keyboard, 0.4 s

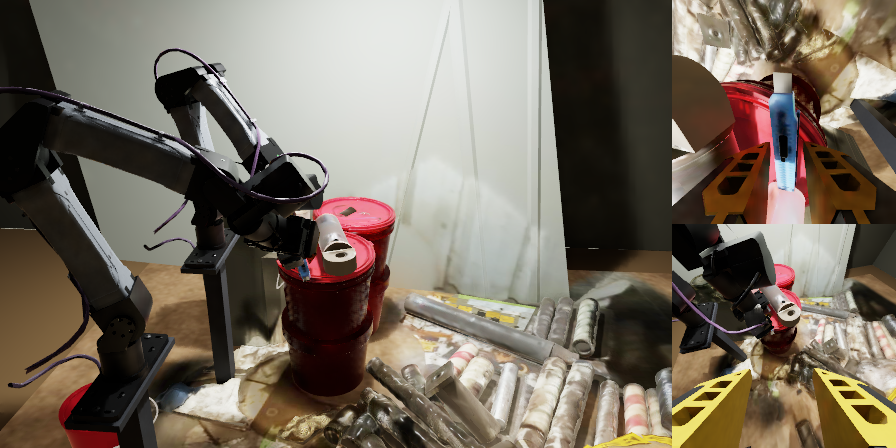R -78 382 831, 26 55 80, 95 1 -32, 56. L -82 548 1064, 28 96 9, -94 29 -16, 28. Camera 562, 0 39 92, 100 0 0

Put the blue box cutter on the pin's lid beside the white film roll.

L> a19 r37 w1 j5 z11
